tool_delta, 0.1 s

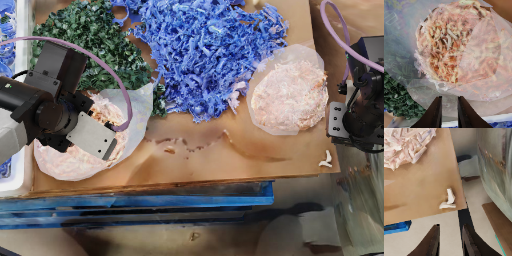R 287 761 267, 0 100 -1, 98 0 -18, 20. L -219 725 290, -1 95 30, -49 25 -84, 14. Camera 854, 0 93 36, 100 0 0

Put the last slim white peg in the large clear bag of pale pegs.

R500500500500500500499 L502501503500500502499
